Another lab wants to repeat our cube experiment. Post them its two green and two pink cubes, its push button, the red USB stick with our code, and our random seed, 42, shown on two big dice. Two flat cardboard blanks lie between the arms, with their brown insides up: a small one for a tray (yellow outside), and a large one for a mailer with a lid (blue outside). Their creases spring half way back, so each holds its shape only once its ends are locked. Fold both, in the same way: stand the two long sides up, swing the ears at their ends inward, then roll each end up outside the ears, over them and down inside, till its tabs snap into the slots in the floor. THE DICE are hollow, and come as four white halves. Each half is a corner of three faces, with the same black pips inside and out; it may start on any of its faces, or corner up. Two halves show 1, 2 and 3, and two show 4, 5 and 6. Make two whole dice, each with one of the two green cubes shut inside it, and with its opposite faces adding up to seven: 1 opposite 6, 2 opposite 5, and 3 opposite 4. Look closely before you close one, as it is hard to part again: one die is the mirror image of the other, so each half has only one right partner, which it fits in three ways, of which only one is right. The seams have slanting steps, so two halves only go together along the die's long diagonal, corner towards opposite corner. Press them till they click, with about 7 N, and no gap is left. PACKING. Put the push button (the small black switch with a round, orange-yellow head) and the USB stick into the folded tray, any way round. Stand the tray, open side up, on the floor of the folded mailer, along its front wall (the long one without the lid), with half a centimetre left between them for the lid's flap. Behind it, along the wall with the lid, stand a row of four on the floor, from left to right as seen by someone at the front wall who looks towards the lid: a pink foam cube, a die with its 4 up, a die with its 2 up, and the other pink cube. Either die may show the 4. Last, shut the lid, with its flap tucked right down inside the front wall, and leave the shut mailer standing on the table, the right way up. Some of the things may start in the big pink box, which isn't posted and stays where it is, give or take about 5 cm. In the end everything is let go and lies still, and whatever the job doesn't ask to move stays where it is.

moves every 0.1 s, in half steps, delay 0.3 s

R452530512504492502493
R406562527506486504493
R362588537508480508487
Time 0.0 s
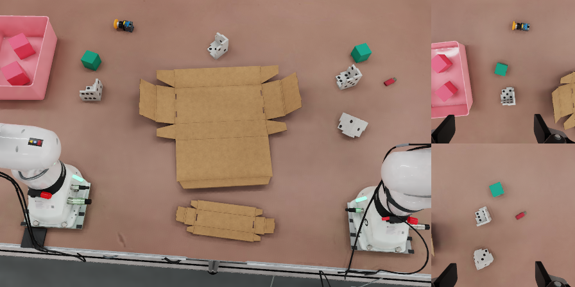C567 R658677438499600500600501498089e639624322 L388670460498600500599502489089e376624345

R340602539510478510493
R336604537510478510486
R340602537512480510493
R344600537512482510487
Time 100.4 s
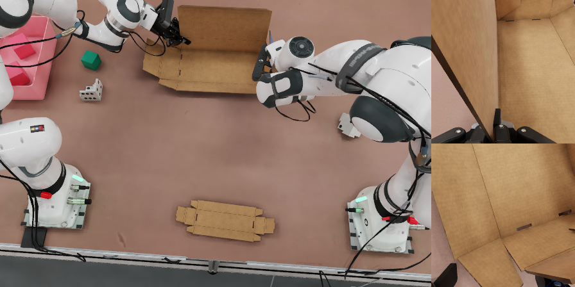C567 R558785430494596528532475591089e590643337 L480783477575565495490503401004e369672408

L512510482496506498496
L512510482496506498496
L512510482496506498496
R502502492502504498500 L512510482496506498496
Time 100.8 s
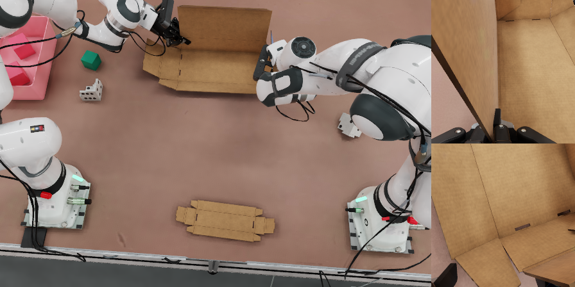C567 R559785431493596529532475591089e590643338 L480783477575565495490503401004e369672408

R504502484504510498500 L512510482496506498496
R504502482504510498500 L512510482496506498496
R502506482502520502500 L512510482496506498496
R502510484502528504500 L512510482498506498496
R502512490500538506500 L512510484498506498496
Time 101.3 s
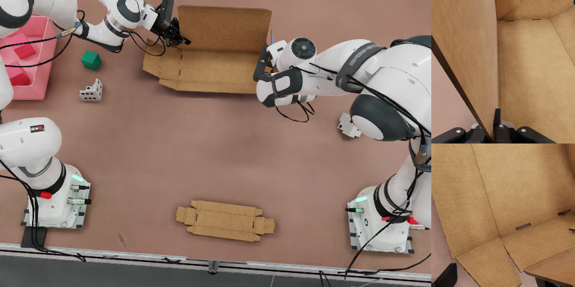C567 R559785430493595529532474591089e590643337 L480783477575565494490503401004e369672408

R500514494500546506500 L512510484498506498496
R500514500500548508500 L512510484498506498496
R498516506500550508500 L512510484498506498496
R500518508500538504500 L512510484498506498496
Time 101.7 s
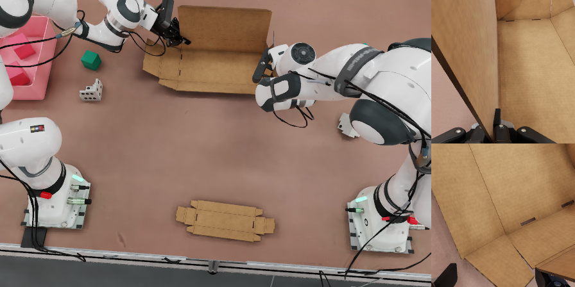C567 R558786427493595530543476587089e589643335 L481783477575565494490503401004e369672408

R502516512500524500500 L512510484498504498496
R500514514502514496500 L512510484498504498496
R500512514502510496500 L512510484498504498496
R498512514502508496500 L512510484498504498496
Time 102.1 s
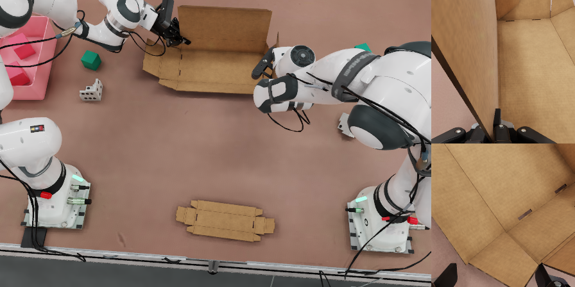C567 R558787426493595530560480577089e588644334 L481783477575565494490503401004e369672408

R498512514502508496500 L512510484498506498496
R498510514502506496500 L512510484498504498496
R496510514502504496500 L512510484498504498496
R496506510 L512510484498504498496
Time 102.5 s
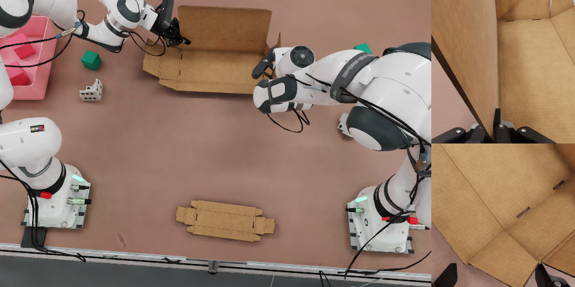C567 R558787426494595530563480575089e587644333 L481783477575565494490503401004e369672408

R496502506 L512510484498504498496
R498500500 L512510484498504498496
R500496498 L512510484498504498496
R502494498 L512510484498504498496
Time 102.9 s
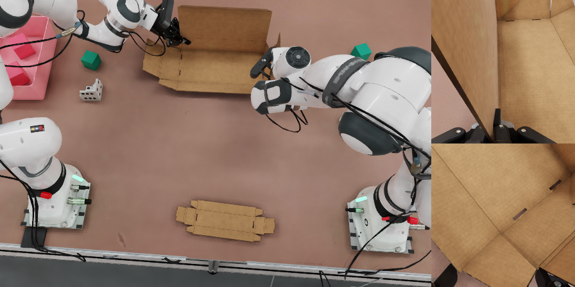C567 R558789427497595531564478573089e584647332 L481783477575565494490503401004e369672408

R502494498 L512510484498504498496
R502494498 L512510484498504498496
R500494498 L512510484498504498496
R500494498 L512510484498504498496
R500494496 L512510484498504498496
R500494496 L512510484498504498496
R500496496 L512510484498504498496
R500496496 L512510484498504498496
R500496496 L512510484498504498496
R500496496 L512510484498504498496
R502498496 L512510484498504498496
R502498496 L512510484498504498496
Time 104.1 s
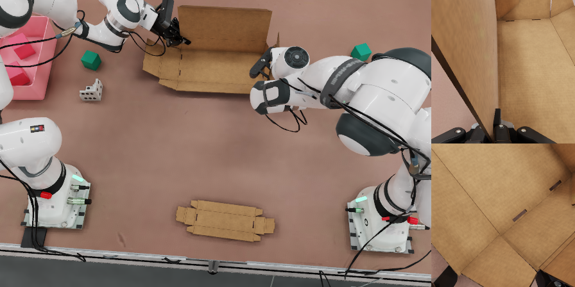C567 R558789428497595531564478573089e583647332 L481783477575565494490503401004e369672408

R504500496 L512510484498504498496
R504500498 L512510484498504498496
R504502498 L512510484498504498496
R502502498 L512510484498504498496
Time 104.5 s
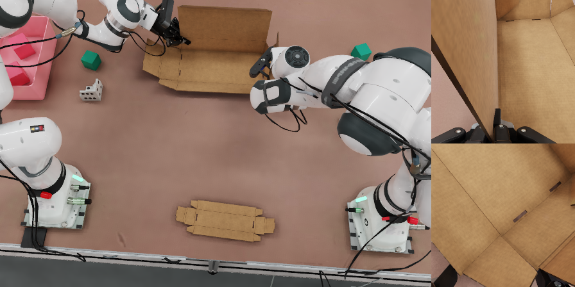C567 R558788428497595531564478573089e584647332 L481783477575565494490503401004e369672408

R502504498 L512510484498504498496
R502504498 L512510484498504498496
L512510484498504498496
L512510484498504498496
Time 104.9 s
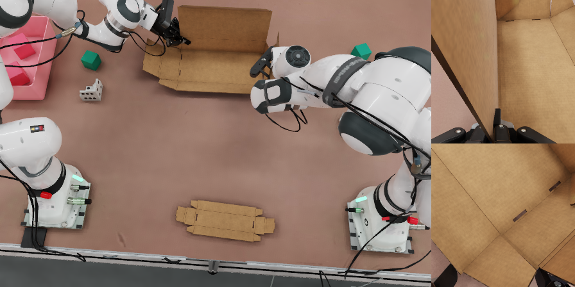C567 R558788428496595531565478573089e584646332 L481783477575565494490503401004e369672408

L512510484498504498496
L512510484498504498496
L512510484498504498496
L512510484498504498496
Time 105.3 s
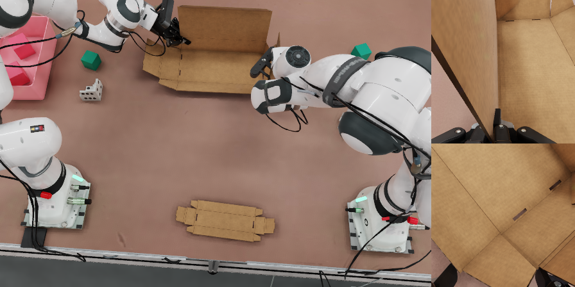C567 R558788427497595531564478574089e584646332 L481783477575565494490503401004e369672408

R502500498500504502500 L512510484498504498496
R506500498500508502500 L512510484498504498496
R508498498500508502500 L512510484498504498496
R506498500500508502500 L512510484498504498496
R504494504500508502500 L512510484498504498496
R502490506500508502500 L512510484498504498496
R502486512498506502500 L512510484498504498496
R502482516496504502500 L512510484498504498496
R500480522494502502500 L512510484498504498496
R496478528490500502500 L512510484498504498496
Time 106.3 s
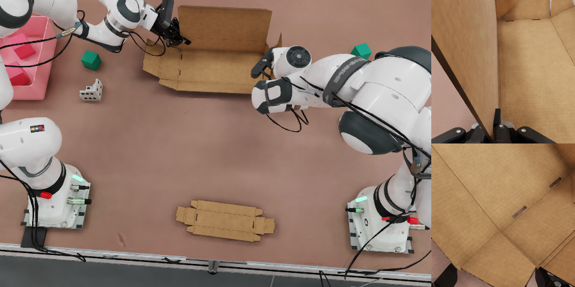C567 R559789427497595530564478574089e585646333 L481783477575565494490503401004e369672408

R494478532488498500500 L512510484498504498496
R494478538488498500500 L512510484498504498496
R492480538490498500500 L512510484498504498496
R492484536 L512510484496506498496
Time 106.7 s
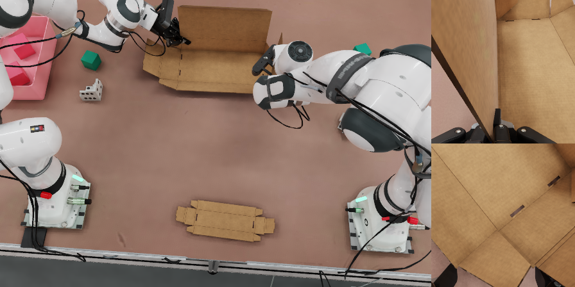C567 R560787428497596526564482575089e586645333 L481783477575565494490503401004e369672408

R492486532 L512510484496506498496
R492488528 L512510484496506498496
R492490528 L512510484498506498496
R492490528 L512510484498506498496
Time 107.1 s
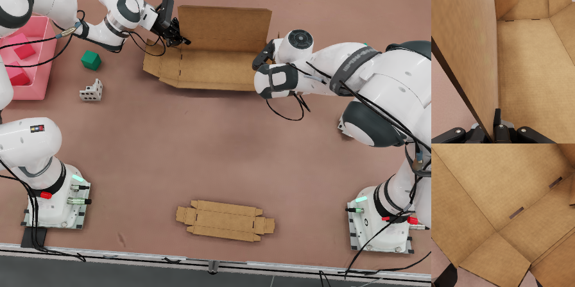C567 R560786429496598520563487577089e587645335 L481783477575565494490503401004e369672408

R494492524 L512510484496506498496
R496498518 L512510484496506498496
R500504510 L512510482496506498496
R500508506 L512510482496506498496
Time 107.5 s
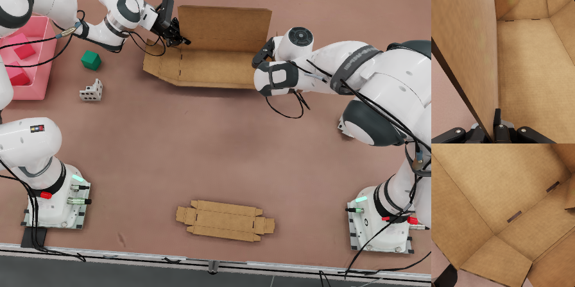C567 R559785430496598520563487577089e588645335 L481783477575565494490503401004e369672408

R500508504 L512510482496506498496
R500508504 L512510484496506498496
R502508512498498498500 L512510484496506498496
R502508522496496498500 L512510484496506498496
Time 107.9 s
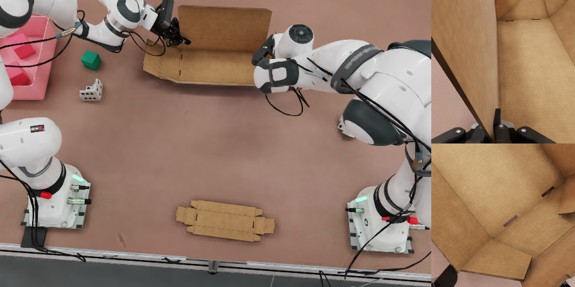C567 R559784432495598520563487577089e588645336 L481783477575565494490503401004e369672408

R502506530496492496500 L512510482496506498496
R500502534494488496500 L512510482496506498496
R496502534496482496500 L512510482496506498496
R492502532498474494500 L512510482496506498496
R486500530502468494500 L512510482496506498496
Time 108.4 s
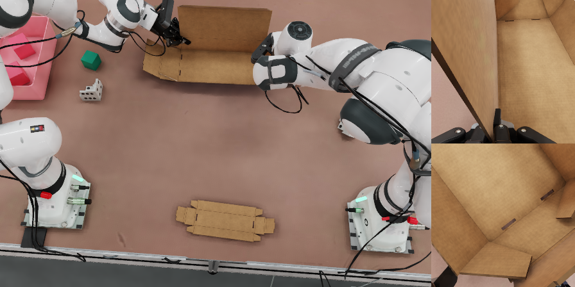C567 R558784434496598519561488578089e587646337 L481783477575565494490503401004e369672408

R480502526502464494500 L512510482498506498496
R478504524502466494500 L512510482498506498496
R476504524500468496500 L512510482498506498496
R480504526500474496500 L512510482496506498496
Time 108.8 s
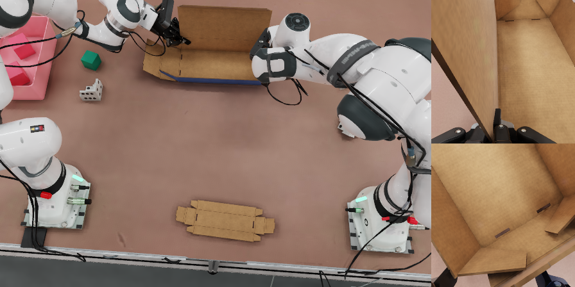C567 R558782439496598517551487585089e587647339 L480783477575565494490503401004e369672408

R484504528500480498500 L512510482496506498496
R490502528504486500500 L512510482498506498496
R494500526508492500500 L512510482498506498496
R496498522510496500500 L512510482496506498496
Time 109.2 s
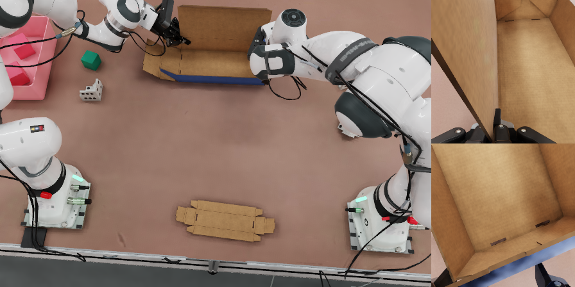C567 R556782442497598518537485592089e586648341 L480783477575565494490503401004e369672408

R496488520514496500500 L512510482496506498496
R494480518516494500500 L512510482496506498496
R494484512512494500500 L512510482496506498496
R496488504510496500500 L512510482496506498496
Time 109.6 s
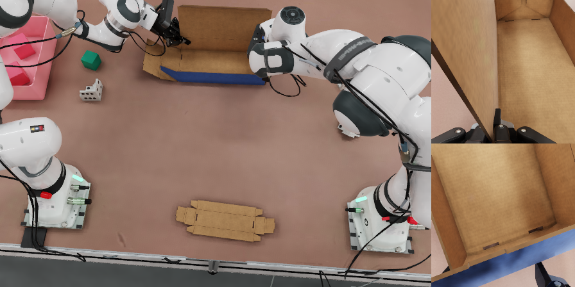C567 R556781445497598519533483593089e586649342 L480783477575565494490503401004e369672408

R498492498506498500500 L512510482496506498496
R500492498 L512510482496506498496
R500494498 L512510482496506498496
R500494496 L512510482496506498496
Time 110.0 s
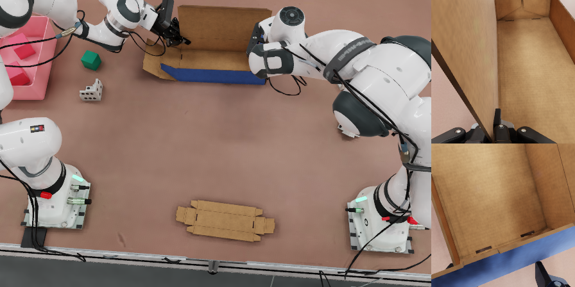C567 R555780448497597523531479593089e586649342 L480783477575565494490503401004e369672408

R500496496 L512510482496506498496
R502496496 L512510482496506498496
R502498496 L512510482496506498496
R502498494 L512510482496506498496
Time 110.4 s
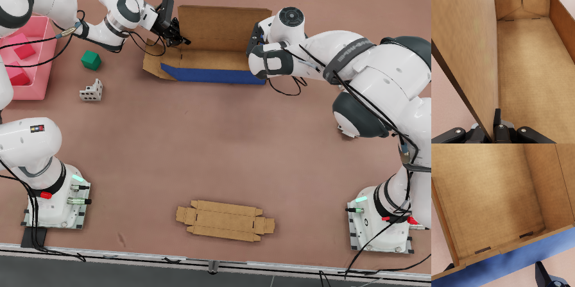C567 R555779448497597525530477593089e586649342 L480783477575565494490503401004e369672408

R502498494 L512510482496506498496
R502498494 L512510482496506498496
R498496490498496498500 L512510482496506498496
R494494486498490492500 L512510482496506498496
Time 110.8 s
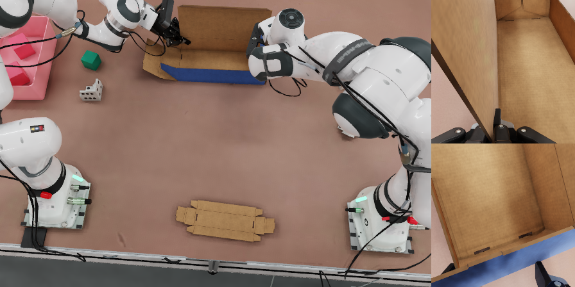C567 R555779448497596526530476592089e585649341 L480783477575565494490503401004e369672408

R486496486498484488500 L512510482496506498496
R480498486498482488500 L512510482496506498496
R478504488496484490500 L512510482498506498496
R478506492492482490500 L512510482498506498496
R478510494488480490500 L512510482498506498496
R480510498488480492500 L512510482496506498496
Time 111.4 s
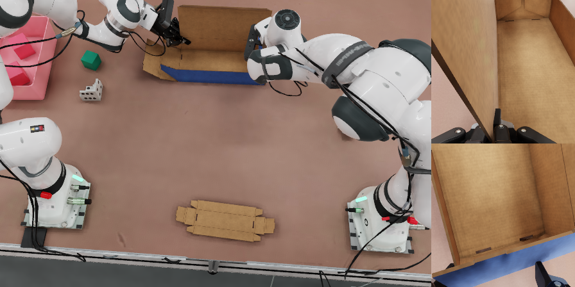C567 R553778447500596528523473594089e585649340 L480783477575565494490503401004e369672408

R480512500488482494500 L512510482496506498496
R480514502488482494500 L512510482498506498496
R482516502490486494500 L512510482498506498496
R484518504492490496500 L512510482496506498496
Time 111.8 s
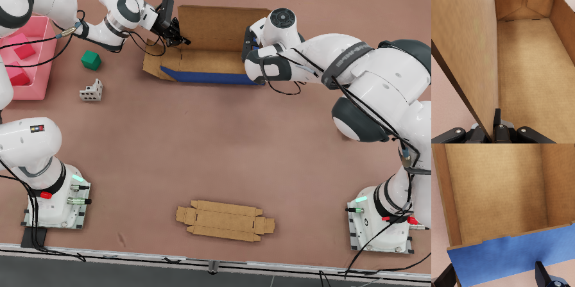C567 R551778446500597525515475596089e585649339 L480783477575565494490503401004e369672408

R488518504494494496500 L512510482496506498496
R488518504494496496500 L512510482498506498496
R490518504494496496500 L512510482498506498496
R490518504494496498500 L512510482496506498496
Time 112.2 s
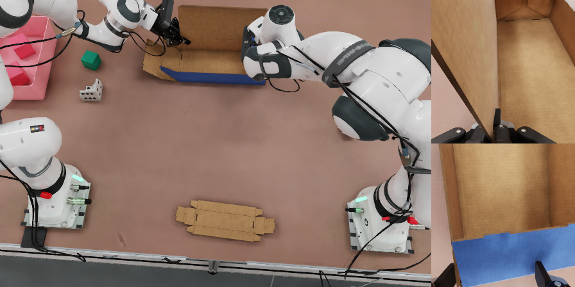C567 R550777446500597523510477597089e585649340 L480783477575565494490503401004e369672408

R492518504496496498500 L512510482498506498496
R496516504 L512510482496506498496
R498512504 L512510482498506498496
R500508502 L512510482498506498496
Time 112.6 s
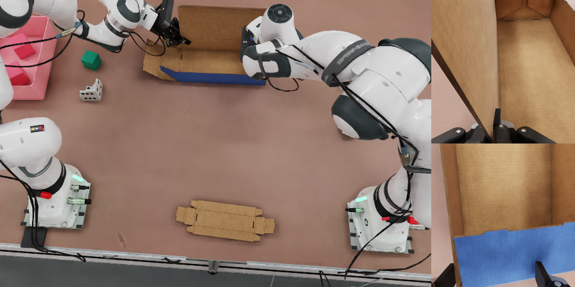C567 R549778446500598521509479597089e585649341 L480783477575565494490503401004e369672408

L512510482498506498496
L512510482496506498496
R504498500 L512510482498506498496
R504498500 L512510482496506498496
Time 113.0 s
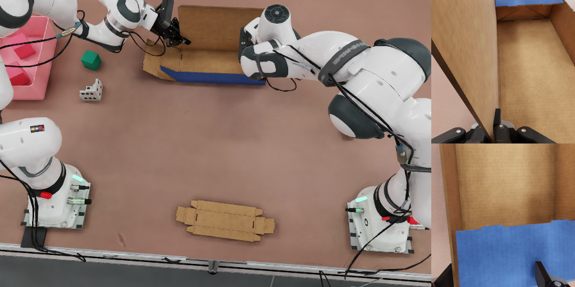C567 R548780446501598520507479598089e584651342 L480783477575565494490503401004e369672408

R504498500 L512510482496506498496
R504498500 L512510482496506498496
R504498500 L512510482498506498496
R504498500 L512510482496506498496
R504498500 L512510482498506498496
R504498500 L512510482496506498496
R504498500 L512510482496506498496
R504498500 L512510482496506498496
L512510482496506498496
L512510482496506498496
L512510482498506498496
L512510482498506498496
L512510482496506498496
L512510482496506498496
L512510482496506498496
R498506498496498498500 L512510482496506498496
R492514498492494494500 L512510482496506498496
R486524496486496492500 L512510482496506498496
R478534494480496488500 L512510482496506498496
R472538492476498484500 L512510482496506498496
R468542490474498482500 L512510482496506498496
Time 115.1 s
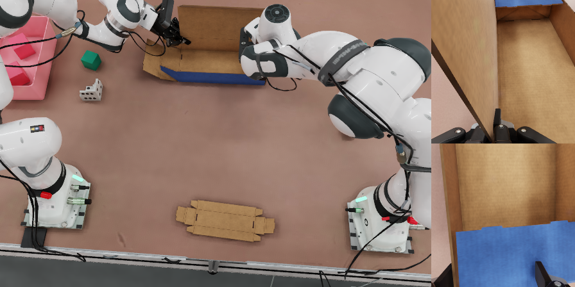C567 R549780446502598520507480598089e584651342 L481783477575565494490503401004e369672408

R468544488474498480500 L512510482496506498496
R472544488474500478500 L512510482496506498496
R488544482480502474500 L512510482498506498496
R500542476488502470500 L512510482496506498496
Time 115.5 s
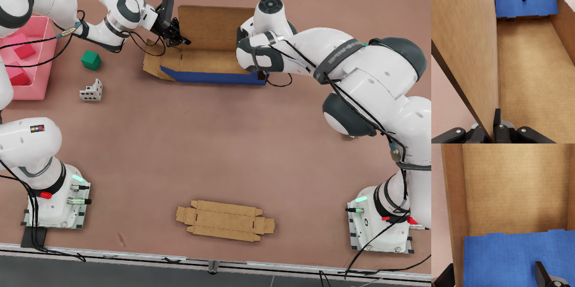C567 R547782445506599509505491599089e582655345 L481783477575565494490503401004e369672408

R514534476494504474500 L512510484498506498496
R520526478498504482500 L512510484496506498496
R524516480500504488500 L510510484498504498496
R522508484500504490500 L510510484498504498496
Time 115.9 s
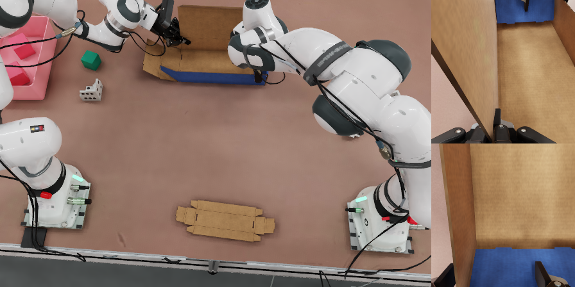C567 R547786443514599500503500600089e579661348 L481783477575565494490503401004e369672408

R524504484500504490500 L510510486498504498496
R526502486500504492500 L508510486498504498496
R528500488500504492500 L508510486
R532500488502504492500 L506510488
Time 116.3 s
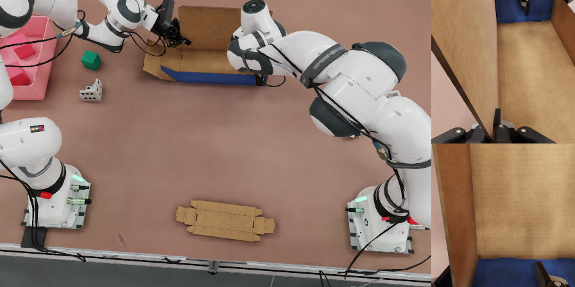C567 R549789442517598499503501600089e578662348 L481783477575565494490503401004e369672408

R536498488502504492500 L506510488
R536498488500504492500 L504510490
R534496486500504492500 L502510492
R532494486500504492500 L502510492
